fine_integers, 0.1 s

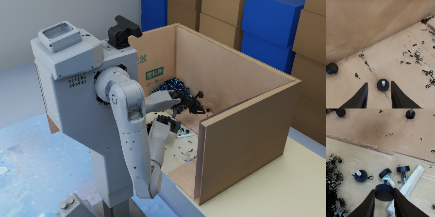R 455 17 59, 73 25 -64, 32 -95 -1, 24. L 671 33 79, 71 -43 -56, -52 -85 -1, 29. Camera -571 -1246 1305, 49 67 -56, 81 -59 0
45529,1689,5877,-26816,-4366,-12611,2353,67063,3330,7853,24774,-7018,13178,2931

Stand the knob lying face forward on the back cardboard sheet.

45941,1674,6867,-26357,-4420,-13067,1286,67026,3517,8627,24351,-7138,12974,2104
